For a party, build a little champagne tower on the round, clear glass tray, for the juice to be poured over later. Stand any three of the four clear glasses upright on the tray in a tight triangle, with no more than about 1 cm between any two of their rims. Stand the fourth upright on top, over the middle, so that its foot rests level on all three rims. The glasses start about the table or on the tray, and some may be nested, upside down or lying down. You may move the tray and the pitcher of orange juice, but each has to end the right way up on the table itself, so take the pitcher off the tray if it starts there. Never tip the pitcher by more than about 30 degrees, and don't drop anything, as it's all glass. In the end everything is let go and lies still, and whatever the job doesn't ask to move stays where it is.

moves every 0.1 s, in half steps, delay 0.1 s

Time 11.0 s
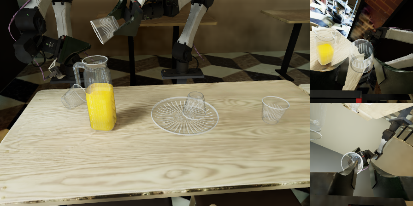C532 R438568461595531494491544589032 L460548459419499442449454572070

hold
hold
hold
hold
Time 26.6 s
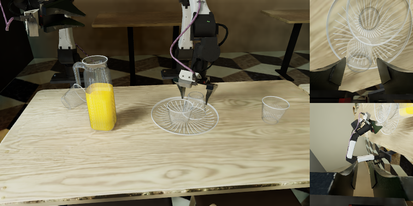C532 R441542443589535470471593522032 L537611431483593468410499544086

L504498486494500498500
L502500492
L503500497498500499460
L502500499498500499460
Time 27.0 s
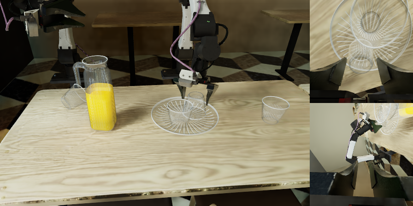C532 R441542443589535470471593522032 L538610429483592465410500544071

L502502501500500500460
L501502502500500500460
L501502502500500500460
L499502502500500500460
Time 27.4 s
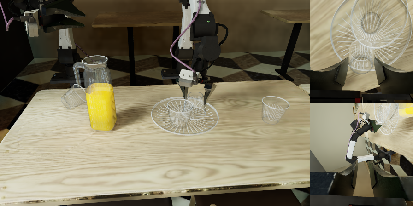C532 R441542443589535470471593522032 L538610429483592465410500544071

L487474509504498507490
L475448516506498516490
L448410534500492537490
L421372547493486558490
L398344566481476578490
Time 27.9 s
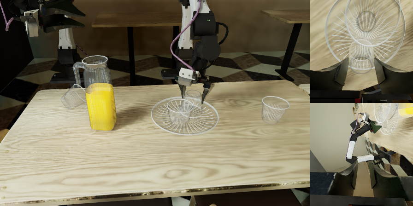C532 R441542443589535470471593522032 L534608432477592468410492542071

L385336581478470591490
L374350591482470599490
L368356576481470601490
L368358554478472598490
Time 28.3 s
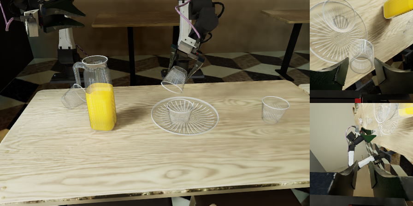C532 R441542443589535470471593522032 L519589445451574454413461530071

L369354540473474594490
L373350524467478591490
L384348515466476588490
L393342505464476588490
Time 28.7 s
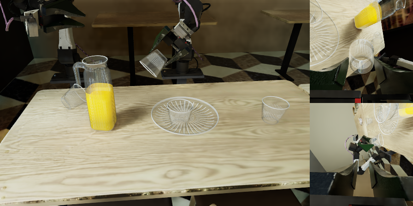C532 R441542443589535470471593522032 L498576456433543440434428522071

L401334498460474587490
L406328494460472589490
L411322493459472591490
L411338493465476584490
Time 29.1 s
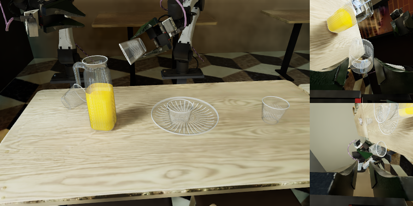C532 R441542443589535470471593522032 L481568460427520435455414524071

L410356495474480576490
L426380482478482558490
L443398474484484545490
L479398472481484539490
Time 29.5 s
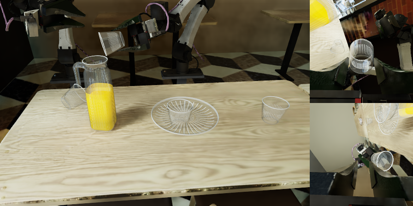C532 R441542443589535470471593522032 L461564462425504434473407524071

L498386477478486536490
L506378485474490535490
L505382491475492531490
L503388495478494529490
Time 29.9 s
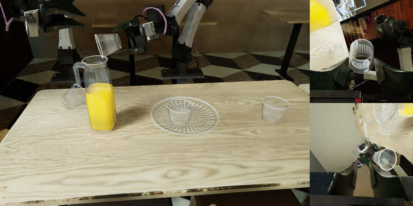C532 R441542443589535470471593522032 L461563459428501430475406524071

L502394494478494527490
L503398497479496525490
L502416499482498522490
L505446503488498515490
